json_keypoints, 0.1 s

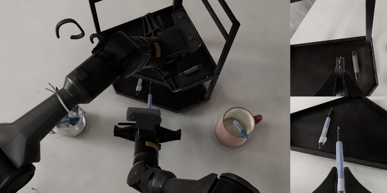R 327 -3 58, 84 5 -55, 6 -100 -1, 9. L 403 -56 273, 48 -45 -75, -84 -47 -26, 11. Camera 3 -32 980, 38 5 -92, 12 -99 0
{"right": {"points": [227.0, -9.0, 123.6, 326.5, 11.7, 58.0, 328.1, -17.5, 57.9]}, "left": {"points": [344.6, -1.9, 362.9, 389.6, -63.4, 268.9, 415.8, -48.7, 277.0]}}

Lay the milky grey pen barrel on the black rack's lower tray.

{"right": {"points": [253.7, 16.1, 108.1, 361.7, 18.5, 55.0, 360.0, -1.4, 54.5]}, "left": {"points": [373.6, -11.1, 342.7, 412.3, -72.8, 246.8, 428.9, -61.9, 248.6]}}
